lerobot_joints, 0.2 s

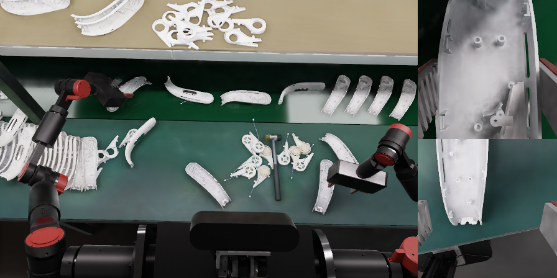R joints 148 -43 -123 -115 82 128 69, 262 -385 128, 0 -1 -100, -27 -96 1, 66. L joints -131 -64 126 -62 -63 56 38, 645 370 53, 44 -45 -78, -72 -69 -1, 50. Camera -23 56 1202, 38 -1 -92, 2 -100 1
{"right_j1.pos": 147.7, "right_j2.pos": -42.8, "right_j3.pos": -122.5, "right_j4.pos": -115.1, "right_j5.pos": 81.6, "right_j6.pos": 127.7, "right_j7.pos": 69.4, "right_grip.pos": 94, "left_j1.pos": -130.8, "left_j2.pos": -64.2, "left_j3.pos": 125.7, "left_j4.pos": -62.1, "left_j5.pos": -62.8, "left_j6.pos": 56.4, "left_j7.pos": 38.0, "left_grip.pos": 71}

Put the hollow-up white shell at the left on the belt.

{"right_j1.pos": 147.7, "right_j2.pos": -42.8, "right_j3.pos": -122.5, "right_j4.pos": -115.1, "right_j5.pos": 81.6, "right_j6.pos": 127.7, "right_j7.pos": 69.4, "right_grip.pos": 93, "left_j1.pos": -131.0, "left_j2.pos": -64.4, "left_j3.pos": 125.5, "left_j4.pos": -61.3, "left_j5.pos": -63.0, "left_j6.pos": 56.2, "left_j7.pos": 38.1, "left_grip.pos": 13}
